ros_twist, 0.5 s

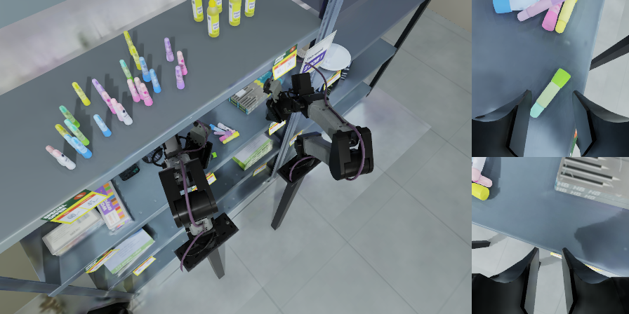R 217 -245 74, 73 29 -62, 37 -93 1, 26. L 250 45 46, 21 -80 -56, -96 -29 6, 47. Camera -228 296 967, 37 -31 -87, -64 -77 0

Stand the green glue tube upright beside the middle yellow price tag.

right_twist: {linear: {x: 0.000, y: 0.000, z: 0.000}, angular: {x: 0.00, y: 0.00, z: 0.00}}
right_gripper: {position: 0.026}
left_twist: {linear: {x: -0.001, y: 0.000, z: 0.000}, angular: {x: 0.01, y: 0.00, z: 0.00}}
left_gripper: {position: 0.047}
